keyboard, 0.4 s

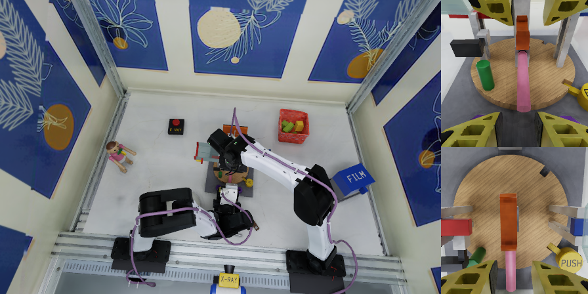R 67 848 431, 5 95 30, 99 -2 -11, 26. L 50 898 357, 8 31 95, 100 1 -9, 25. Camera 946, 2 85 52, 100 -2 0

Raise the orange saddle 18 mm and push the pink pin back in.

R> a2 f10 w2 x1 L> f4 w9 j1
